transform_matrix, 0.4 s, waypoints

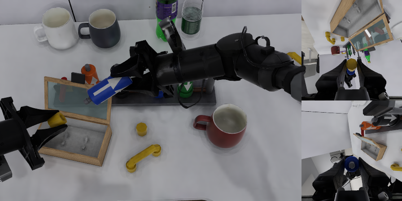R 313 56 232, 5 92 -38, -10 -38 -92, 36. L 240 191 180, 55 -65 -52, 81 55 17, 27. Camera -23 -13 719, 50 3 -86, 2 -100 -2
right matrix: 0.994 -0.096 0.050 0.313 -0.083 -0.377 0.922 0.056 -0.070 -0.921 -0.383 0.232; gripper: 0.036
left matrix: -0.172 0.815 0.553 0.240 0.518 0.553 -0.652 0.191 -0.838 0.174 -0.518 0.180; gripper: 0.027

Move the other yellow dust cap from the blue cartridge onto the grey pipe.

right matrix: 0.995 -0.088 0.047 0.314 -0.077 -0.385 0.919 0.056 -0.062 -0.919 -0.390 0.233; gripper: 0.022
left matrix: -0.156 0.817 0.555 0.237 0.519 0.546 -0.658 0.189 -0.841 0.185 -0.509 0.182; gripper: 0.013
